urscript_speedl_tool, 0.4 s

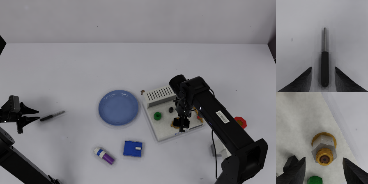R 169 767 336, -1 100 1, -18 1 -98, 49. L -468 820 376, 69 65 32, 42 1 -91, 32. Camera 877, 0 85 52, 100 1 0

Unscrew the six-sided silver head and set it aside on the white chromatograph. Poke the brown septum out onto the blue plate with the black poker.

speedl(in_tool([0.001, 0.000, 0.017, 0.00, 0.00, -0.31]), a=5) # right
rq_move(109) # right
speedl(in_tool([-0.019, 0.004, 0.029, 0.00, 0.00, 0.00]), a=5) # left
rq_move(161) # left
